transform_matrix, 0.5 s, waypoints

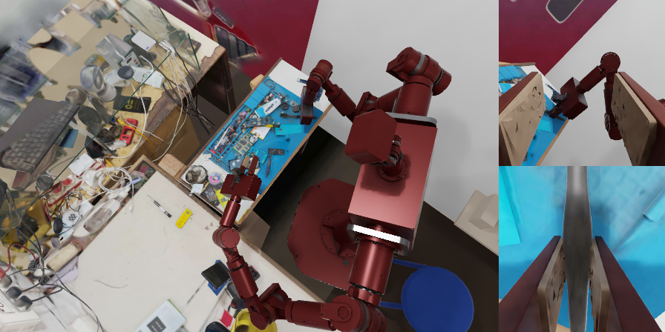R 307 -332 17, 0 0 -100, 28 -96 0, 11. L 426 21 282, 1 -100 0, -70 0 71, 37. Camera 298 379 1438, 10 -28 -96, -94 -35 0
right matrix: 0.960 0.280 0.000 0.307 0.280 -0.960 -0.002 -0.332 0.000 0.001 -1.000 0.017; gripper: 0.011
left matrix: 0.711 -0.703 0.005 0.426 0.003 -0.005 -1.000 0.021 0.703 0.711 -0.001 0.282; gripper: 0.037

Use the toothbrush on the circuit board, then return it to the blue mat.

right matrix: 0.959 0.282 -0.008 0.307 0.282 -0.959 0.003 -0.332 -0.007 -0.005 -1.000 0.014; gripper: 0.000
left matrix: 0.704 -0.711 0.002 0.428 0.000 -0.002 -1.000 0.021 0.711 0.704 -0.002 0.282
